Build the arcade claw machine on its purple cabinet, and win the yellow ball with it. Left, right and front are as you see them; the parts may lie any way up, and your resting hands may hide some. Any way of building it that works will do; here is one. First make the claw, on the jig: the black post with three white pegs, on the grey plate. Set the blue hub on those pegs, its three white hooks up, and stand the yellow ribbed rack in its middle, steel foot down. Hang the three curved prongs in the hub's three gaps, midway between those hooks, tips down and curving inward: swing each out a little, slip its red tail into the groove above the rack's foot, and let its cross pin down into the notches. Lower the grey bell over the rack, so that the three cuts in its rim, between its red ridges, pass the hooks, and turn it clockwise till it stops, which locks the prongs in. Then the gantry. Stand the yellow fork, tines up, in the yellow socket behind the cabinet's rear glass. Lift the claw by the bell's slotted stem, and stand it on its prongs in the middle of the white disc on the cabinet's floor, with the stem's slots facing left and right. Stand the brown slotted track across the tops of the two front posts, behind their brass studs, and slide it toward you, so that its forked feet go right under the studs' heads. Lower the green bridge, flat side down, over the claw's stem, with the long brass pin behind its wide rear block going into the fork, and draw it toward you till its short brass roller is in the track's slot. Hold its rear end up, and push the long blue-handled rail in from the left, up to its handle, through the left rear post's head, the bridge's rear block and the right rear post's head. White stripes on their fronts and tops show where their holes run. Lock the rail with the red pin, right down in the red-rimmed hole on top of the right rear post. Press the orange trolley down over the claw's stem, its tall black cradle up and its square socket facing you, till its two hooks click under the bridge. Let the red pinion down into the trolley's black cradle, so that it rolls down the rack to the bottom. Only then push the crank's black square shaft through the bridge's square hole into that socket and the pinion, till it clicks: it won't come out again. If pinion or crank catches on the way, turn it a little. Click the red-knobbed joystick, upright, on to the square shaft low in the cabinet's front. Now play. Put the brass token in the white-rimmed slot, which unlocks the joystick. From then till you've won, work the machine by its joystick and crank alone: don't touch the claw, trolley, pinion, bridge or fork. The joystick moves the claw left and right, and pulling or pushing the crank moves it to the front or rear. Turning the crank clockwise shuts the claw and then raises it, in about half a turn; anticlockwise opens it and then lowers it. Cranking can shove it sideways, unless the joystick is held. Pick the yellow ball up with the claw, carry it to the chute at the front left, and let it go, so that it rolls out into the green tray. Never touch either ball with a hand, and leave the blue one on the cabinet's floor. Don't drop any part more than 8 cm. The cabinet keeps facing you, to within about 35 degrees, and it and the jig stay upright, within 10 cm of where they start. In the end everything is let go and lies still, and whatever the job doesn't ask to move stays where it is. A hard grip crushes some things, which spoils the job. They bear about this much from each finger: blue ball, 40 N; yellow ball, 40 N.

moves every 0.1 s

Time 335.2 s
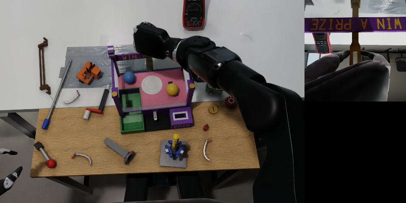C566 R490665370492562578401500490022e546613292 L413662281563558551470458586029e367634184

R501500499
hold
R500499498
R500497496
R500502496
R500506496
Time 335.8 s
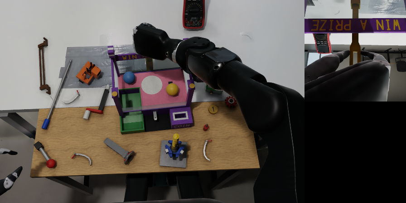C566 R490665370492562578401500490022e546612292 L413662281563558551470458586029e367634184

R500508496
R500507496
R499509497
R498511497
R498510498
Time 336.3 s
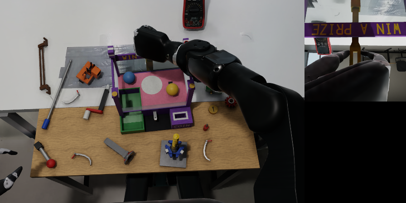C566 R491667369492562578400500490022e547613292 L413662281563558551470458586030e367634184

R500507499
R500505498
R500505498
R500505499
R500505499
R500505498
R500500500500500500490
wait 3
R501502499
R502502499
R503502499
R502504498
R501504498
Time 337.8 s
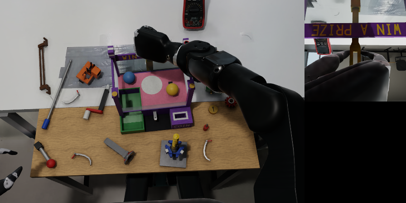C566 R491667369492561578401500490022e547613292 L413662281563558551470458586030e367634184

R502504498
R502503498
R501503498
R500503498
R500503498
R500502499
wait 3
R499501499500500500522
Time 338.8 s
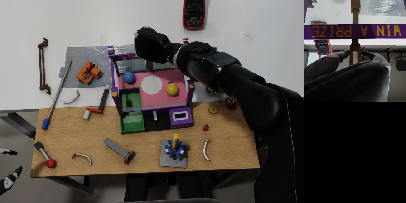C566 R491668369492561578401500490022e547614292 L413662281563558551470458586030e367634184

R498501499500500500522
R499500500500500500518
R500497502501500500505
R500492499
R500487495
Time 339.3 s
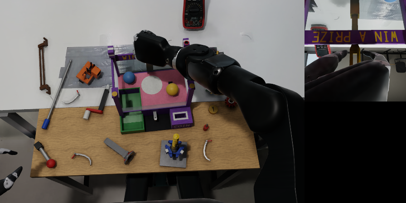C566 R490670367492564577401500489033e547613292 L413662281563558551470458586030e367634184

R499480484
R501470478
R501476485
R501483497
R501490504
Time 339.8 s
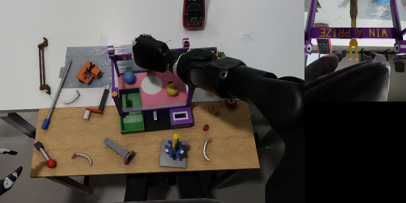C566 R490664360492563577401501489033e551604290 L413662281563558551470458586030e367634184

R500493503
R500495503
R500495503
R501496502
R501497502
R500497502
R499499500
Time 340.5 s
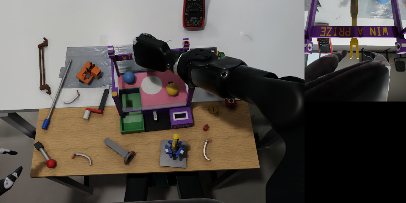C566 R490663360492563578401500489033e551604290 L413662281563558551470458586030e367634184

hold
hold
hold
hold
R498500492498502501482
R497500483496503503482
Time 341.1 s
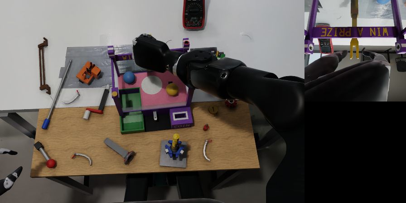C566 R490663358493563577400500491025e552603290 L413662281563558551470458586030e367634184

R492494470495503505491
R491488464494504507500
R488477457495503508500e522485493
R489469456497503508500e525486492
R495469460499502508500
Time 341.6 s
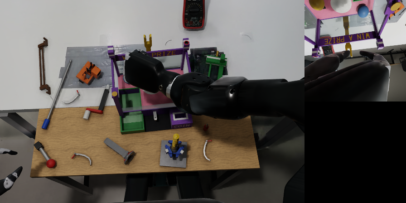C566 R486655340490568572401488498020e560598287 L413662281563558551470458586030e367634184

R501472465500501507500
R507481471500501508500e537514496
R512489475500501510500e548539499
R527509482497503513500
R536524486495504513500
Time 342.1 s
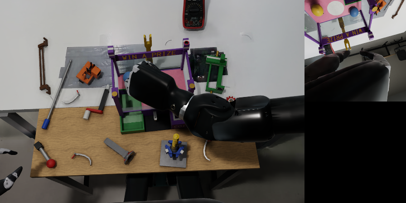C566 R489647327479564574404471498020e577607285 L413662281563558551470458586030e367634184

R543537493495506512500e552572485
R547546498496507511500e548574478
R551556497495508508500
R550556492496507506500
R548549488498507505500e537554460
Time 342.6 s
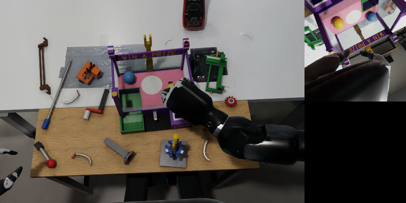C566 R509664326477561576410457507020e597635275 L413662281563558551470458586030e367634184

R549547485498508504500e535550455
R549548479497507502500
R548548475498506500500
R547543473499506498500
R546541470499506497500
